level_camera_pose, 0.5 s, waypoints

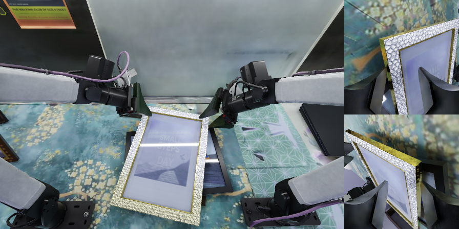R 130 468 357, -65 71 27, 68 70 -22, 51. L -95 467 382, 70 63 34, 71 -62 -31, 51. Camera 548, 1 78 63, 100 -1 0
R533617339435571527568570478051 L476617346570563534571438469051

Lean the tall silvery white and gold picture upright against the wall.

R529609345426560530559579486050 L482609349581551530559428463050
